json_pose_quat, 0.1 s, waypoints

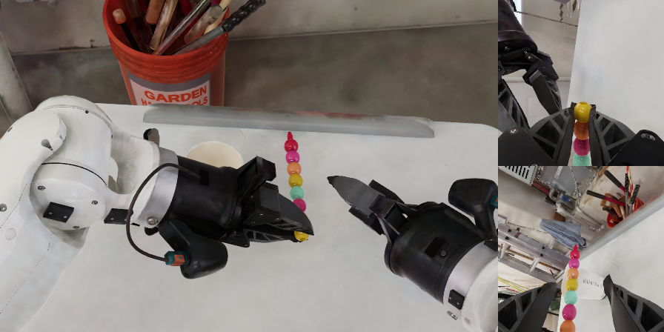R 522 -74 161, 72 60 -35, 4 -54 -84, 43. L 485 -23 147, 4 -84 -54, -12 53 -84, 12. Camera 165 15 777, 53 2 -85, 3 -100 0
{"right": {"position": [0.522, -0.074, 0.161], "rotation": [0.449, -0.804, 0.173, -0.349], "gripper": 0.043}, "left": {"position": [0.485, -0.023, 0.147], "rotation": [0.011, 0.062, -0.875, 0.480], "gripper": 0.012}}

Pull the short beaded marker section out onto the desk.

{"right": {"position": [0.520, -0.064, 0.163], "rotation": [0.450, -0.808, 0.176, -0.336], "gripper": 0.042}, "left": {"position": [0.479, -0.027, 0.145], "rotation": [-0.001, 0.016, -0.883, 0.469], "gripper": 0.000}}
